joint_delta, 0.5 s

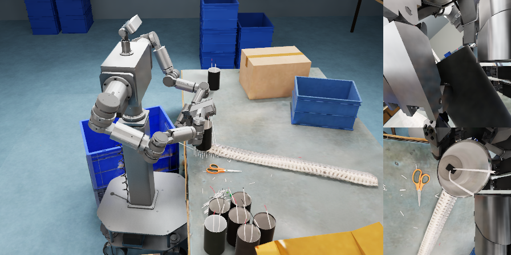R joints 155 -90 2 46 -25 40 -119, 387 -10 225, 25 -15 -96, -64 -77 -5, 65, tips -104 -29 156, -148 -115 142, -125 -135 146, -52 -80 42, -34 -101 42. L joints -113 -98 -83 58 -51 -98 27, 396 11 178, 84 -53 4, -54 -84 11, 88, tips -106 32 155, -154 138 145, -120 146 149, -47 83 41, -29 104 40. Camera 503 -1621 1325, -9 82 -56, 99 11 0

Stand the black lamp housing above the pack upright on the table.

R500500500500503500500489t498501500i501501499l500500500 L502498501501501502497477t501497501i503496497m506493498r500500500l500500499
